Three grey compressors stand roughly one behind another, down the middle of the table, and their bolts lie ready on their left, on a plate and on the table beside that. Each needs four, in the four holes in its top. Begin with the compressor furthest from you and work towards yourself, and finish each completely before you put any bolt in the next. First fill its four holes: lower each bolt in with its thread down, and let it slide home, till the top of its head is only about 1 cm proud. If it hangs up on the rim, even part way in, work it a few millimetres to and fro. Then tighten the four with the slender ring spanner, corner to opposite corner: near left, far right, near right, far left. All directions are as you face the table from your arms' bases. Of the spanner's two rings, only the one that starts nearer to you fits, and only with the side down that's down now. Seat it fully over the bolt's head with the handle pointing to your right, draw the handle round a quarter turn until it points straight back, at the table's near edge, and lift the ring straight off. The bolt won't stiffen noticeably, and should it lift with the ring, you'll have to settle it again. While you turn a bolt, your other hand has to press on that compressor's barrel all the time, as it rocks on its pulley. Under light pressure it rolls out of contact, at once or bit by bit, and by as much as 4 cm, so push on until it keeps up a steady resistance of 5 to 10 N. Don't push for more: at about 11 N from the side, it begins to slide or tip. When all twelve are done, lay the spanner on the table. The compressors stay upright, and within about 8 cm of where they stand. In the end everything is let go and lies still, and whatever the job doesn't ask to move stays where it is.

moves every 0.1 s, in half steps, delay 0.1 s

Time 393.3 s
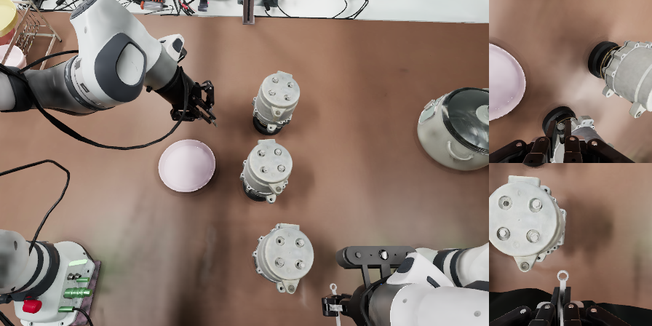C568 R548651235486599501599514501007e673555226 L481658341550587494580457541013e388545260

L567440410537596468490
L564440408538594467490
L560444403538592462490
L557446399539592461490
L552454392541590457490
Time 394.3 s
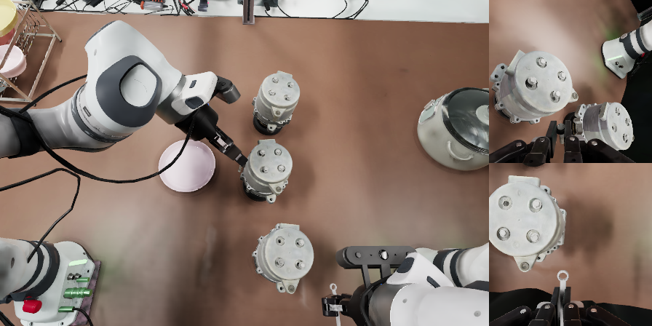C568 R548651235486599501599514501007e673555226 L502646305563571470535439429013e387544248

L542478369548574447490
L547482365546572446490
L558486362546568446490
L569492362544566445490
L577504381539554449490
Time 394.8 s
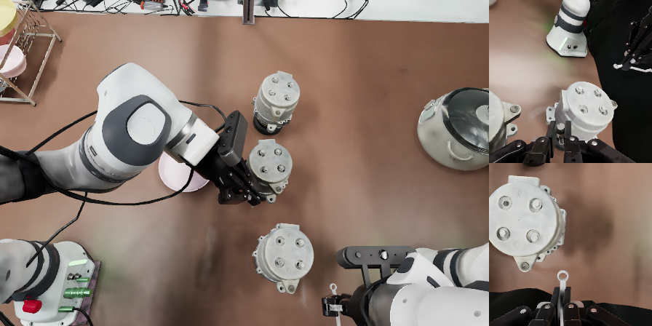C568 R548651235486599501599514501007e673555226 L510645281567562459480462410013e386544244

L584516401534544455490
L574526434524532468490
L565528457515522474490
L553520480506512482490
L545516491499506486490
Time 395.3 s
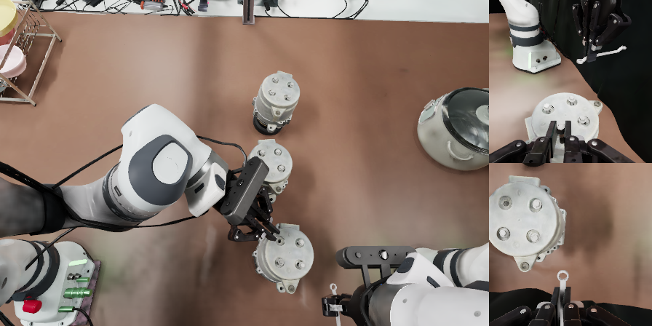C568 R548651235486599501599514501007e673555226 L519650265568557454451487413013e389545248

L537508496496502491490
L533502496495500492490
L529494494497500494490
L526492495497498494490
L526490495499498495490
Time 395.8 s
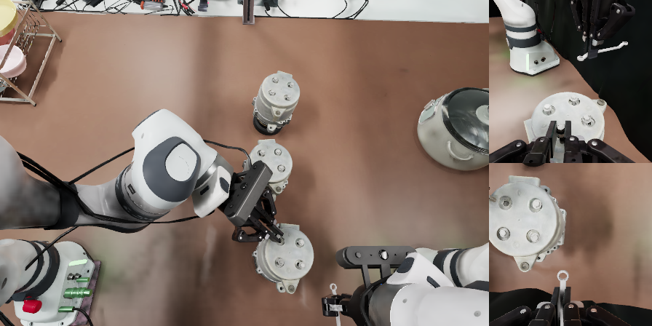C568 R548651235486599501599514501007e673555226 L521653265568555452449489415013e392545254

L525488494
L525488494
L523488493499498495490
L522488494499498495490
L522488494497498494490
L522488494497500494490
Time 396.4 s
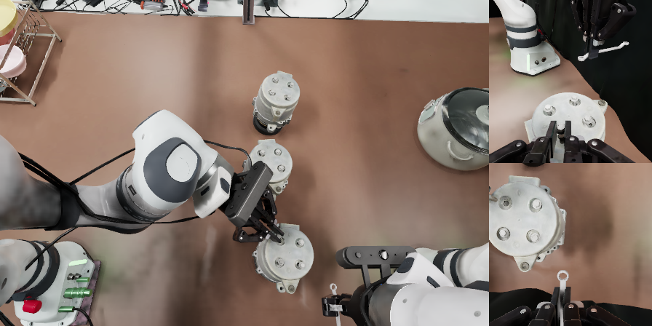C568 R548651235486599501599514501007e673555226 L521654265568555452449489414013e392546255

L522488494
L522490494
L522488494
L522488494
L522488494
L522488494
L522488494
L519490495
